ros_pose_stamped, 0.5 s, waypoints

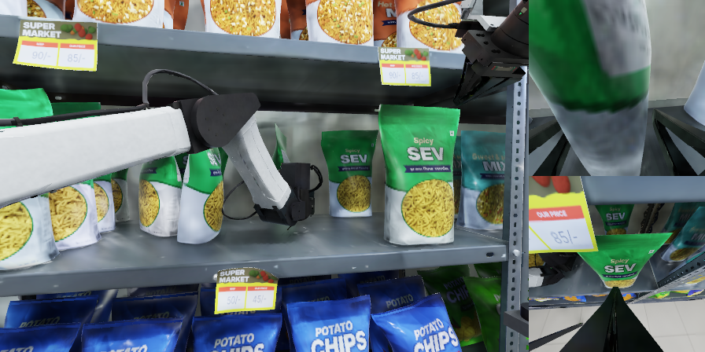R 204 -323 275, 84 -4 -55, -4 -100 0, 0. L 556 -107 64, 100 -6 -3, -6 -100 -3, 97. Camera -150 64 156, 99 -16 -3, -16 -99 0
right_pose: {position: {x: 0.2037, y: -0.3229, z: 0.2745}, orientation: {x: 0.880, y: -0.016, z: 0.475, w: 0.012}}
right_gripper: {position: 0.0000}
left_pose: {position: {x: 0.5555, y: -0.1067, z: 0.0643}, orientation: {x: 0.716, y: -0.035, z: 0.697, w: 0.010}}
left_gripper: {position: 0.0975}

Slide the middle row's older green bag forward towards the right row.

right_pose: {position: {x: 0.2037, y: -0.3229, z: 0.2745}, orientation: {x: 0.879, y: -0.016, z: 0.476, w: 0.011}}
left_pose: {position: {x: 0.5557, y: -0.1065, z: 0.0727}, orientation: {x: 0.709, y: -0.031, z: 0.704, w: 0.019}}
left_gripper: {position: 0.0978}
